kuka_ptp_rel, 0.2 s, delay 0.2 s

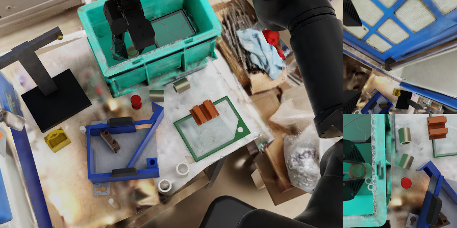R joints -95 -53 110 -53 -4 -49 77, 508 -389 119, -5 4 -100, 65 76 0, 28. L joints 136 39 -171 -117 -164 69 47, 265 227 540, 56 -11 -82, -18 -98 1, 108. Camera 178 19 1032, 16 -31 -94, -88 -47 0

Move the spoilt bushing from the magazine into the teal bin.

R: PTP_REL {A1 1.69, A2 1.25, A3 0.15, A4 2.21, A5 1.18, A6 -0.71, A7 -2.23}
R: GRIP(0.0)
